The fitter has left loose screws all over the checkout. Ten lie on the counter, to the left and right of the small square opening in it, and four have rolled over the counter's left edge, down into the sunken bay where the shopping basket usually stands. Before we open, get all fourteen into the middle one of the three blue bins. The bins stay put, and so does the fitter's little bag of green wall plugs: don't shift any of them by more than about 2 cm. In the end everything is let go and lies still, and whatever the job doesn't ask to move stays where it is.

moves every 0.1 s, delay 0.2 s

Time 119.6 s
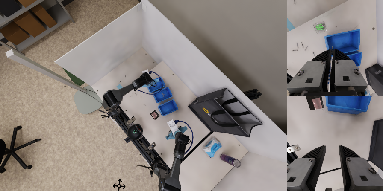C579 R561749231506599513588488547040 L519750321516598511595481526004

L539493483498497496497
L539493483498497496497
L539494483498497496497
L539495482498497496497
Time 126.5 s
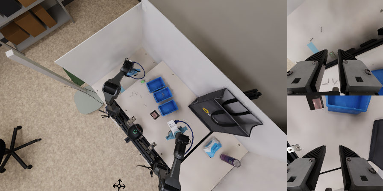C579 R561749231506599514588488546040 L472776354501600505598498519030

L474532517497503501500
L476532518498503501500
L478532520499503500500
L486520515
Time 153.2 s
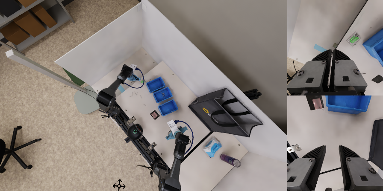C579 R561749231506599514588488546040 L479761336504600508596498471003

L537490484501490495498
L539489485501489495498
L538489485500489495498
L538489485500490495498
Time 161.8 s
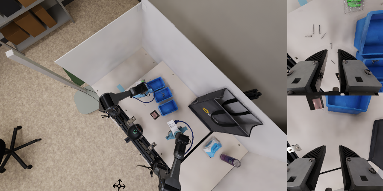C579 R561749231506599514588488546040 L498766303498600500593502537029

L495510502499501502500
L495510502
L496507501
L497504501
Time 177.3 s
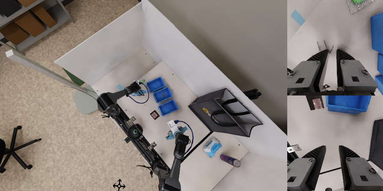C579 R561749231506599514588488546040 L488776308501600501600499504013

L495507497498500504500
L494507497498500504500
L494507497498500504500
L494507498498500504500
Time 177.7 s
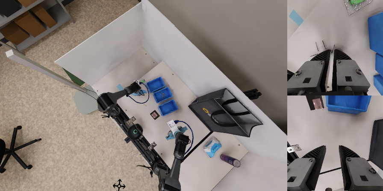C579 R561749231506599514588488546040 L488776308501600501600499504009

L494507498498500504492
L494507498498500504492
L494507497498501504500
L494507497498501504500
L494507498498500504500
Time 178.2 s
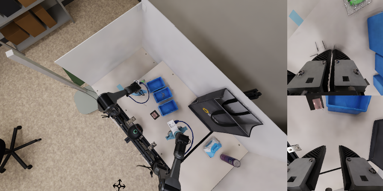C579 R561749231506599514588488546040 L488776308501600501600499504003

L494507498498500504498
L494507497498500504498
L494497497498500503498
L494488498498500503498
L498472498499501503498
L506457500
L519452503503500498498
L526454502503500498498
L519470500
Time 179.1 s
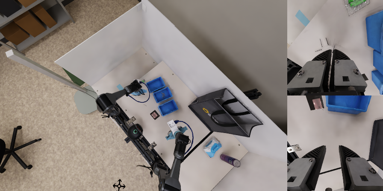C579 R561749231506599514588488546040 L489767307498600499600502504003

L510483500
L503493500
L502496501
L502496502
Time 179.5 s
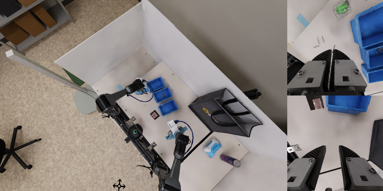C579 R561749231506599514588488546040 L493760307499600499600501504003

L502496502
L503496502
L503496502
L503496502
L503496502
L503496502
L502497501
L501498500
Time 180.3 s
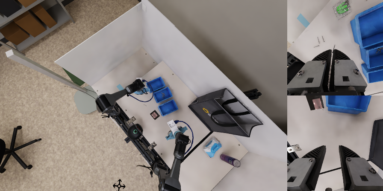C579 R561749231506599514588488546040 L494760307500600500600500504003

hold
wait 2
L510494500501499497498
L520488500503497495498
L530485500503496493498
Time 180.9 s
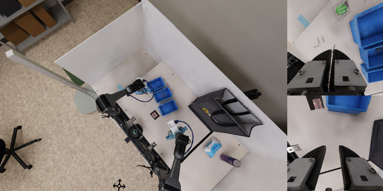C579 R561749231506599514588488546040 L494759307500600501600500504003

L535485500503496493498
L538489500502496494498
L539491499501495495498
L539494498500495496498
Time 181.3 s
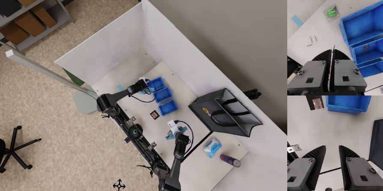C579 R561749231506599514588488546040 L505754307507600505599492508003

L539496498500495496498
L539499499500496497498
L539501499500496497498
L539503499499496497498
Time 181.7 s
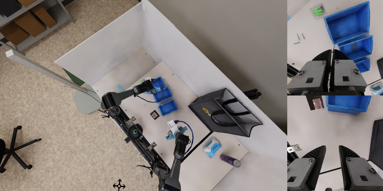C579 R561749231506599514588488546040 L520752307512599506598487513003

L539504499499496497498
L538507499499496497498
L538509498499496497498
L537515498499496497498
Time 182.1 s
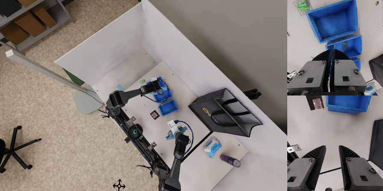C579 R561749231506599514588488546040 L533754307514599506597485517003

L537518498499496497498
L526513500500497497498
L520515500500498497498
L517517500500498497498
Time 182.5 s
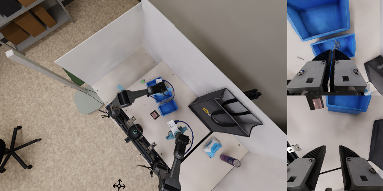C579 R561749231506599514588488546040 L542759306514599506597485521003

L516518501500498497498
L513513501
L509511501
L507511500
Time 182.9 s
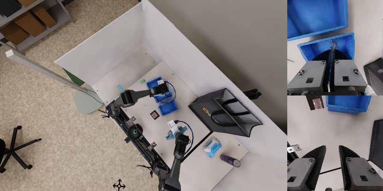C579 R561749231506599514588488546040 L546765306516599506596483523003

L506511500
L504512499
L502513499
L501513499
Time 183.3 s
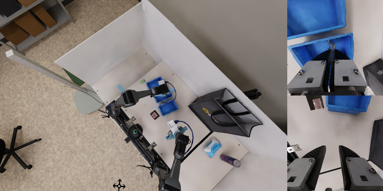C579 R561749231506599514588488546040 L548767307517598507596482523003

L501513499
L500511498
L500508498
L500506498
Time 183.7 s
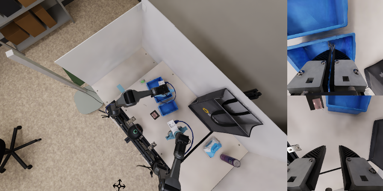C579 R561749231506599514588488546040 L548770307517598507596482523003

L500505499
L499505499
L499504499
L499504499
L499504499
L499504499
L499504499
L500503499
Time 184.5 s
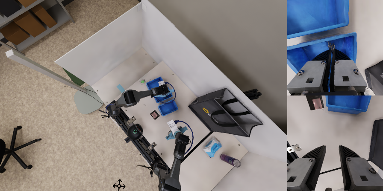C579 R561749231506599514588488546040 L548771306517598507596482523003

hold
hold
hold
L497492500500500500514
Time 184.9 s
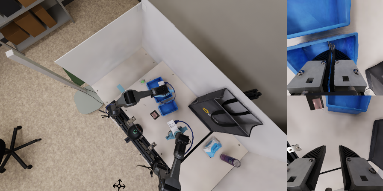C579 R561749231506599514588488546040 L548771306517598507596482523003

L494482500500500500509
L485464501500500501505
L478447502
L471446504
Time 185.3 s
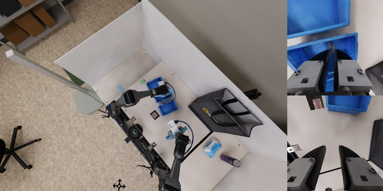C579 R561749231506599514588488546040 L547769306516598506596483523012

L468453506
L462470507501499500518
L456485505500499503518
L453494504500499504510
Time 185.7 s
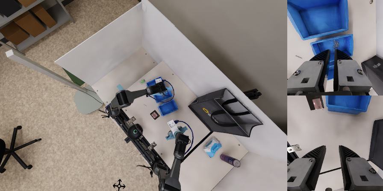C579 R561749231506599514588488546040 L536753307517598507595482524024

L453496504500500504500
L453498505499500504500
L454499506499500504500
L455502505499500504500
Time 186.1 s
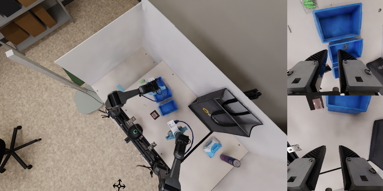C579 R561749231506599514588488546040 L523753308513599507596486525029

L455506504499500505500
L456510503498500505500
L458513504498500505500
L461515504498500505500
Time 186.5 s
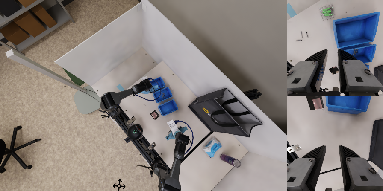C579 R561749231506599514588488546040 L506756309506600504596494527029

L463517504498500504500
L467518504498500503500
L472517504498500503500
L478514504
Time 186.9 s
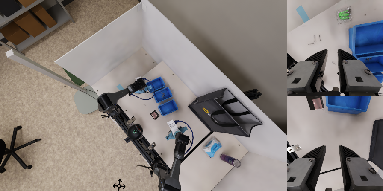C579 R561749231506599514588488546040 L493763310499600501596500528029

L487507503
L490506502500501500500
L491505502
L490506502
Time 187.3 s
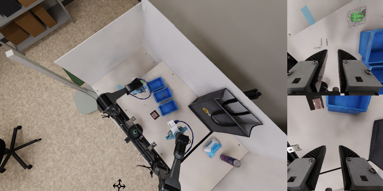C579 R561749231506599514588488546040 L489766310498600499596503528029

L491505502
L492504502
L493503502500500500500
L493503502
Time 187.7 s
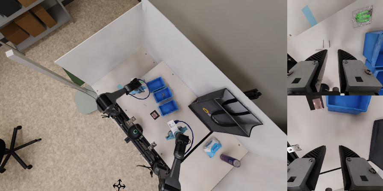C579 R561749231506599514588488546040 L486769311497600499596503527029

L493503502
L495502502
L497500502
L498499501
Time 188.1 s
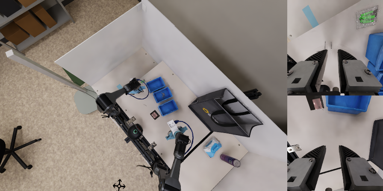C579 R561749231506599514588488546040 L484771311497600499596504528029

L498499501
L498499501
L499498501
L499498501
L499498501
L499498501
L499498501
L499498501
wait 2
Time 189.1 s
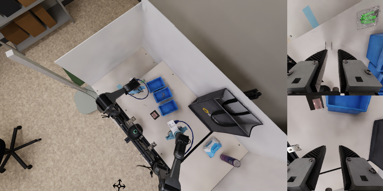C579 R561749231506599514588488546040 L484770311497600499596503527029

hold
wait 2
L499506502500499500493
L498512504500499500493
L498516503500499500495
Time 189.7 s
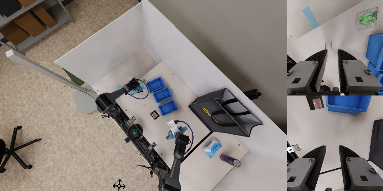C579 R561749231506599514588488546040 L484770311497600499596503527027

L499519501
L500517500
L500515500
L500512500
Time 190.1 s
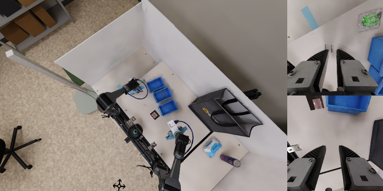C579 R561749231506599514588488546040 L483774312498600500596502528022

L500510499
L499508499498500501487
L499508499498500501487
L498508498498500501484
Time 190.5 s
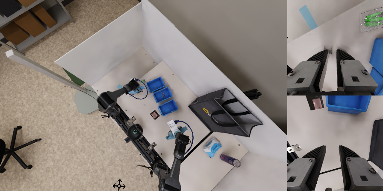C579 R561749231506599514588488546040 L484776313499600500596501528016

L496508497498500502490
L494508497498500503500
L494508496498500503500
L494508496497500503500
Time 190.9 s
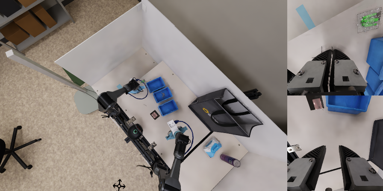C579 R561749231506599514588488546040 L485776313501600501596499528003

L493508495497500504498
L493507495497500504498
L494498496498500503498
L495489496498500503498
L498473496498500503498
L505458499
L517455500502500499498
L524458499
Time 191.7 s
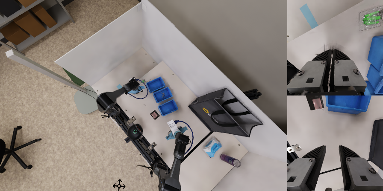C579 R561749231506599514588488546040 L484770312499600498596502528003

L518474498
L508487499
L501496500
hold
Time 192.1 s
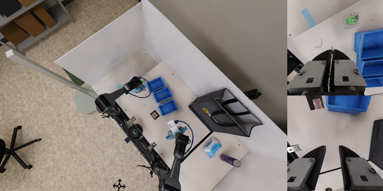C579 R561749231506599514588488546040 L490760312501600500596499528003

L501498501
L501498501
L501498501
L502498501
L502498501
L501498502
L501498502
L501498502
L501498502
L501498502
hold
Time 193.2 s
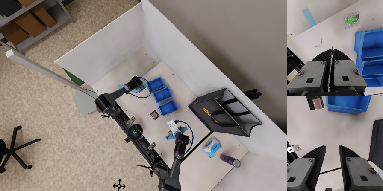C579 R561749231506599514588488546040 L490759312500600500596500528003

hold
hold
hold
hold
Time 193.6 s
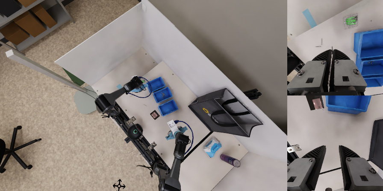C579 R561749231506599514588488546040 L490759312500600500596500528003

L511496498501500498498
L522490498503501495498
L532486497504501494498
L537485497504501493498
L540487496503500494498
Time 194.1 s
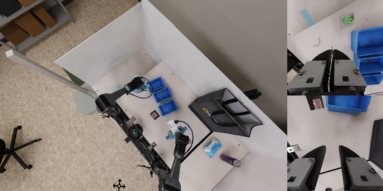C579 R561749231506599514588488546040 L498756311504600503596495527003

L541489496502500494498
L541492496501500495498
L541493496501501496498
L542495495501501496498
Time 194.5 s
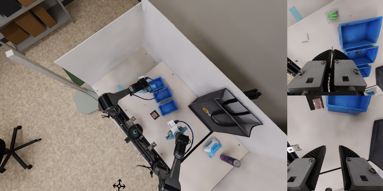C579 R561749231506599514588488546040 L510752310509599506596489526003

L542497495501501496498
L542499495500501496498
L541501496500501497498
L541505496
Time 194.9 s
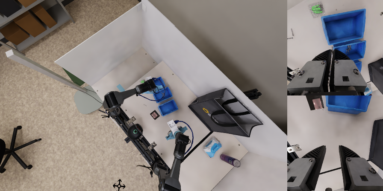C579 R561749231506599514588488546040 L524752308513599507596485525003

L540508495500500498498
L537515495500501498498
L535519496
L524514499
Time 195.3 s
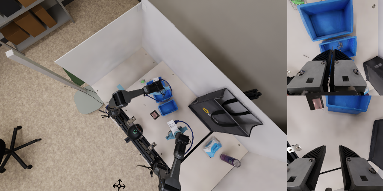C579 R561749231506599514588488546040 L537755307515599506596484524003

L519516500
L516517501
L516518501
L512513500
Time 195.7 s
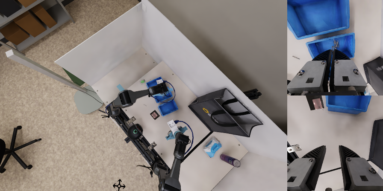C579 R561749231506599514588488546040 L543761306514599506596485523003

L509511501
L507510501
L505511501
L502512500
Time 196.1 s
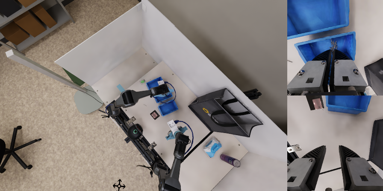C579 R561749231506599514588488546040 L547766306516599506596483523003

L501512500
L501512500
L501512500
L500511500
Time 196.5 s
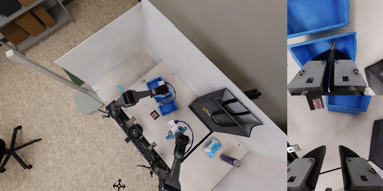C579 R561749231506599514588488546040 L547769306516599506596483523003

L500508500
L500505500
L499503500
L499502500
